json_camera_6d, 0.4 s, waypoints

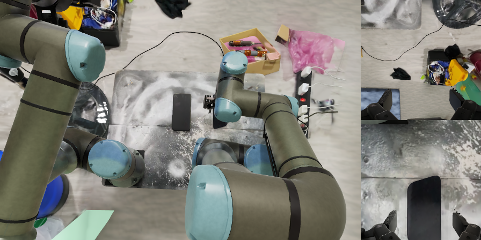R 160 -34 1005, 1 42 91, -100 -3 3, 83. L -270 -305 674, 3 -22 97, -100 -2 3, 87. Camera 981, -2 -30 -95
{"right": {"position": [0.160, -0.034, 1.005], "rotation": [-0.037, 0.909, -0.415, -0.999, -0.028, 0.027], "gripper": 0.083}, "left": {"position": [-0.270, -0.305, 0.674], "rotation": [-0.015, 0.975, 0.221, -0.999, -0.022, 0.029], "gripper": 0.087}}

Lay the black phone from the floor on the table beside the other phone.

{"right": {"position": [0.160, -0.040, 0.990], "rotation": [-0.037, 0.909, -0.414, -0.999, -0.028, 0.027], "gripper": 0.088}, "left": {"position": [-0.270, -0.304, 0.674], "rotation": [-0.015, 0.975, 0.221, -0.999, -0.022, 0.030], "gripper": 0.087}}
